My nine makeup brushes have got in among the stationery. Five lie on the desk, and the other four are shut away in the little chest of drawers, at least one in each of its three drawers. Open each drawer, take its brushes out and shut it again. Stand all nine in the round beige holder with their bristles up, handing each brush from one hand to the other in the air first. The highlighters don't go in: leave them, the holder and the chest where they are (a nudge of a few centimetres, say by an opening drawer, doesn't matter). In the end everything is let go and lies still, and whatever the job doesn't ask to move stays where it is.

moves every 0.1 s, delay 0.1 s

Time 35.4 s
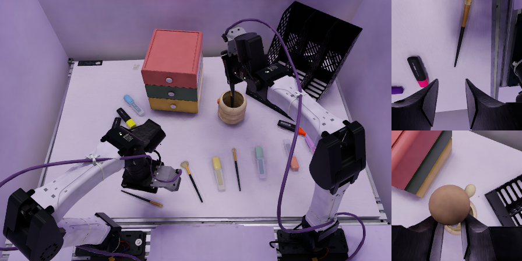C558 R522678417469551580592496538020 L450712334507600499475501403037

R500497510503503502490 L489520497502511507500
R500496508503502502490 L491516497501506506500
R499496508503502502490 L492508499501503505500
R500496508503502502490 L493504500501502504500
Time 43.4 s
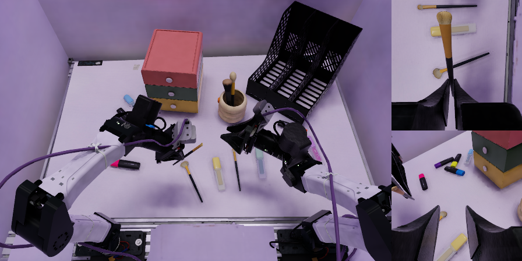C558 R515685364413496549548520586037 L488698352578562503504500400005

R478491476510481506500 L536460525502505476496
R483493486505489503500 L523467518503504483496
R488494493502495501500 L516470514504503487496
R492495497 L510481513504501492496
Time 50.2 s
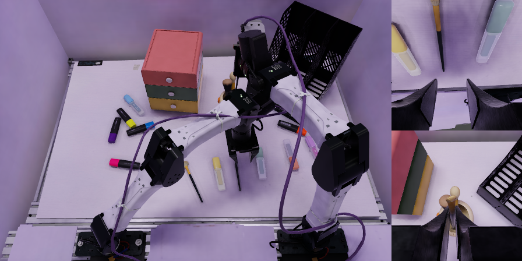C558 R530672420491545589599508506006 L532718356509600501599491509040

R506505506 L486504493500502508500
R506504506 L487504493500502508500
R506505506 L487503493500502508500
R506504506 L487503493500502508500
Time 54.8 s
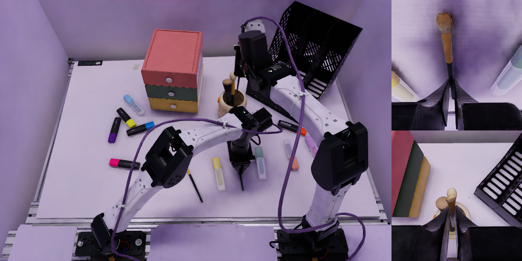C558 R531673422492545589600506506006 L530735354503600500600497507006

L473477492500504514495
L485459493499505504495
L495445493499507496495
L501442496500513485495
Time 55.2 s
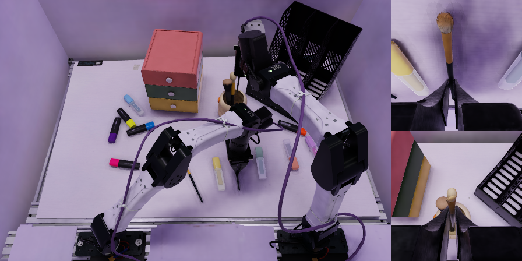C558 R531673422492545589600506506006 L527732354497600499600503505006

L505437500502517475495
L504445501503515477495
L502458504504510483495
L501476504503506491495
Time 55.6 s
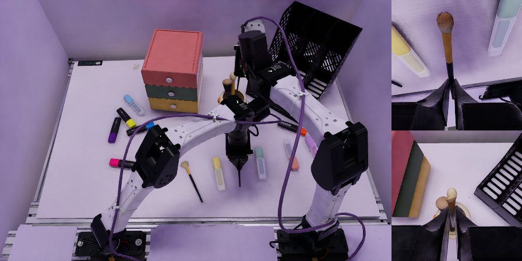C558 R531673422492545589600506506006 L529719353514599498599486494006

L497492499501504498495
L494494496
L493495497
L493495497
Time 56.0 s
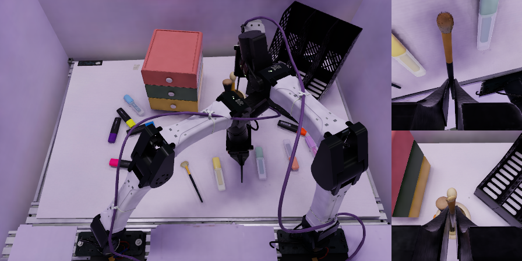C558 R531673422492545589600506506006 L530716354520598499598480491006

L493495497
L493495497
L493495497
L493495497
L493495497
L494494497
L495492498
L496491499
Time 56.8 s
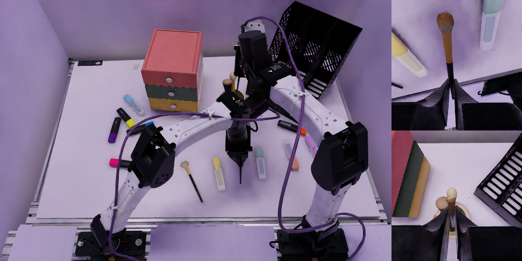C558 R531673422492545589600506506006 L530717353519598498598481490006

L497478501504510486495
L498465503507519472495
R501503503502500501495 L496454505513529459495
R502505507504501501495 L501444512520534449495
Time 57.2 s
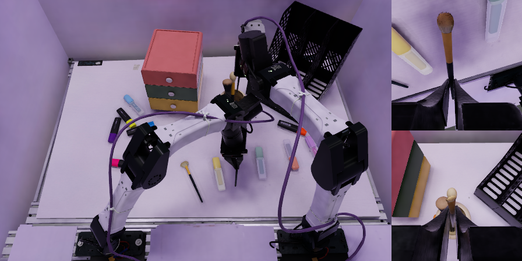C558 R531673422492545589600506506006 L526716351526596495595473482006

R502516506505501502495 L505446513527537447495
R501524504504500502495 L507452510531538449495
R501528499504500502495 L508457508535538452495
R500524496505500502495 L507457507538538454495
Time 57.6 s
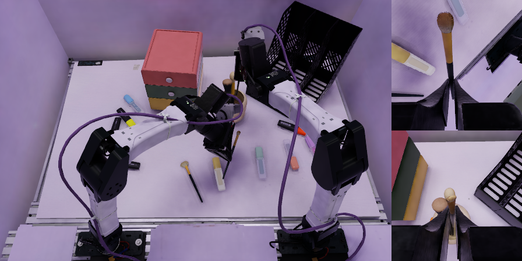C558 R532681423493544590600506505006 L521705353564577497566444450006

R500521494506500503495 L504456508541535457495
R499518491506500503495 L502455507543533459495
R498515491506500503495 L501460505539527465495
R497511491505500503495 L501465504535523470496
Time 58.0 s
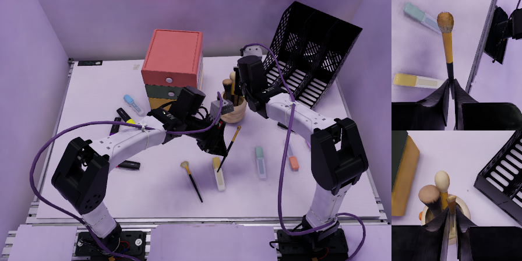C558 R533696420493546589600505505006 L518698354586551495527448419006

R497507493505500503495 L501474503526516478495
R495506494504500502495 L500482503518511485495
R495504494503500502495 L501486502511507490495
R494503494 L502488501507505493495
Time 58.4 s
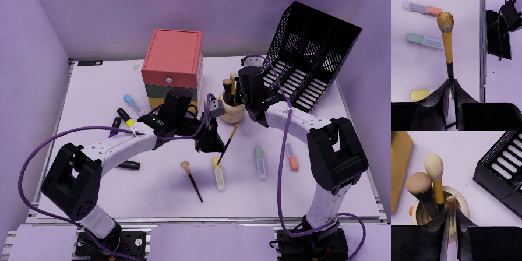C558 R535703419494545589600505504006 L517694355593536492507463407006

R494501494 L503488502505503494495
R494499495 L504490503504503494495
R493496495500499501514 L503491503503502495495
R493495496500499501514 L503492502502502496495
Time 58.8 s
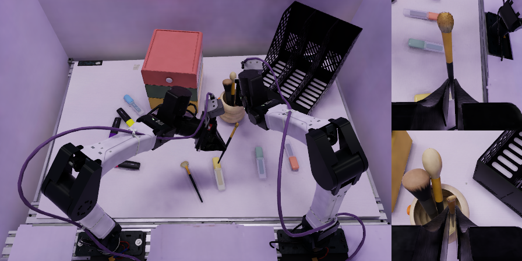C558 R535704418494544589600506504007 L518692355594534492504467406006

R493495495500499501512 L502494502501502497495
R493495495 L502494501501501497495
R495493491499500501500 L502495501501501497495
R497491486 L502495502501501497495
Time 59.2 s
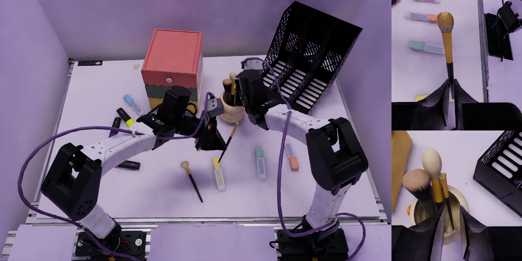C558 R535704418494544589600506504019 L518692355594533492503467406006

R499487478498501500500 L501495501501501497495
R500483471497501500500 L501495501
R500473459497500501500 L501495501
R499466452498499503500 L501495501
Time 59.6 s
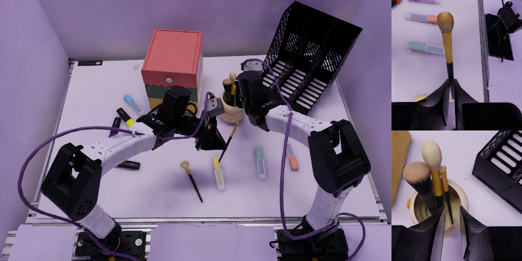C558 R535703415495546588600504504019 L518692356594533492503468405006

R491466440497490508500 L501495501
R483469431496481513500 L501495501
R478476419497468520508 L501496501
R473479410498458525508 L501497500
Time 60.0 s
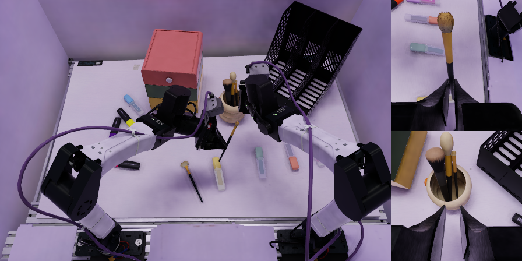C558 R534692400484545588599510513020 L518691356595531492502468405006

R475487399501448528513
R476487394504442530507
R482484402509441529510
R483479410513440526505
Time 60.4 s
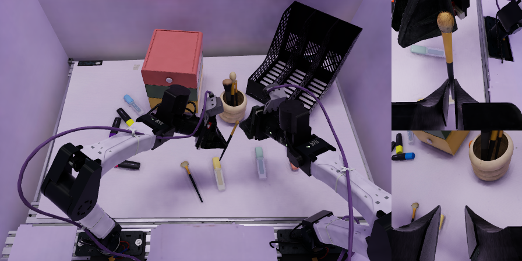C558 R532690373441535573581533549033 L518690356595530491501469405006

R483473436514447521506
R483471455513454516500
R481472474510465511500
R481476488507475507500
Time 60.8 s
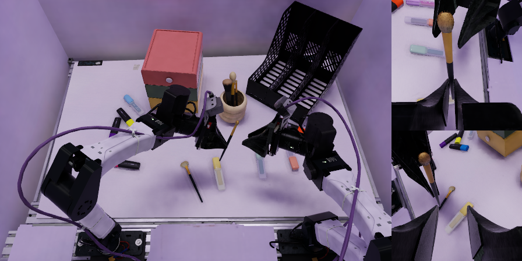C558 R530685359412514545546540579039 L518690356595530491501468405006

R484480496504485505500
R486483500503492503500
R490489497501496502500
R491493494499496502500
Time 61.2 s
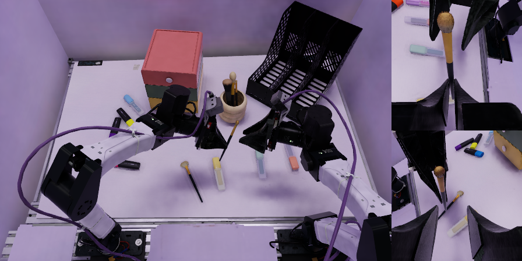C558 R527682360406509534535537586039 L518690356595530491501468405006

R494494494498497501500
R496496494497497501500
R496497494497497501500
R496497494497498501500
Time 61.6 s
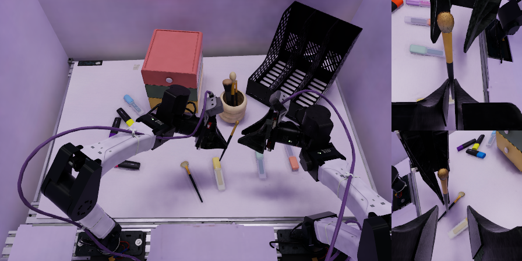C558 R526682359406508533534537587039 L518690356595530491501468405006

R496497494497498501500
R496497494497498501500
R496497494497497501500
R496497494497497501500
R496497494498498501500
R496497494498498500500
R497497495498498500500
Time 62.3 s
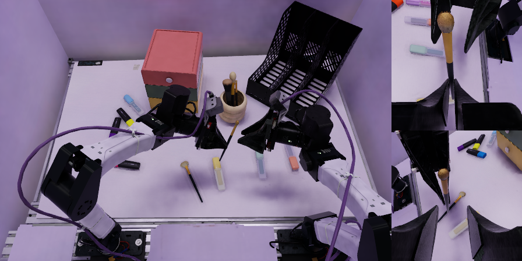C558 R526681359406508533534538586039 L518690356595530491501468405006

R497497495
R498497496
R498497496
R498497496
R498497496
R498497496
R498497496
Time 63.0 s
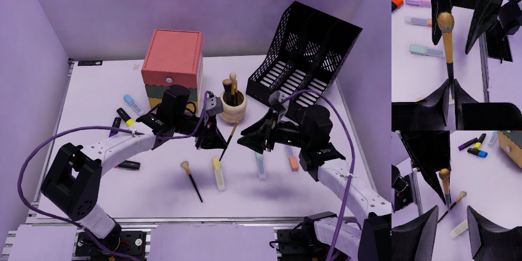C558 R526681359406508533533538586039 L518690356595530491501468405006

R498497496
R499498497
R500499498
hold
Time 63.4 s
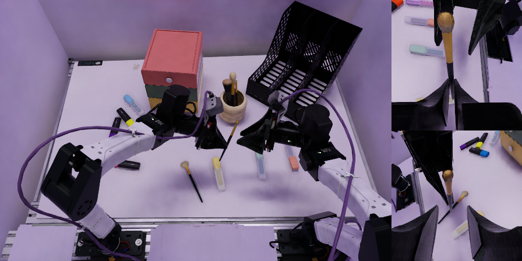C558 R526681358406509532533539586039 L518690356595530491501468405006

hold
R498497502
R495495505500501501500
R490493508
R485494511500502501500
R484496512
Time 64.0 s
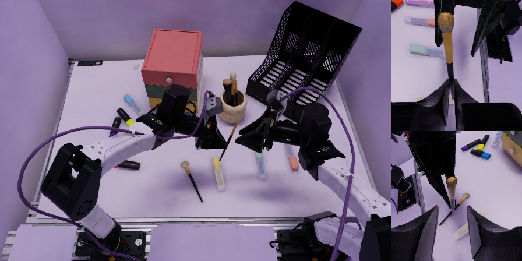C558 R524679358405508531531539587039 L518690356595530491501468405006

R484497513
R488497511501502501500
R490497510502501501500
R495498508
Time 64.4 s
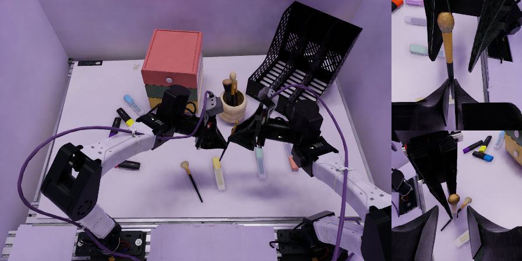C558 R519679360405509530531540586040 L518690356595530491501468405006

R497498506
R499498505502501501460
R499499504501500500460
R499499504501500500474
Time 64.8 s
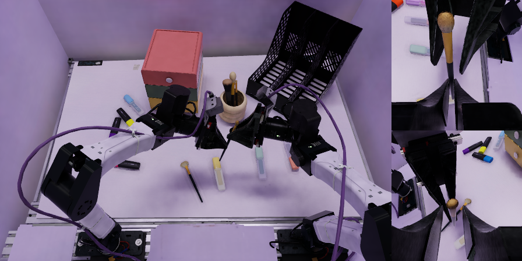C558 R518679360405509531531540586017 L518690356595530491501468405006

R499499504502500500494
R499499504502500500494
R499499504501500501494
R499499504 L500501501500500501524
R499499504 L500501501500500501524
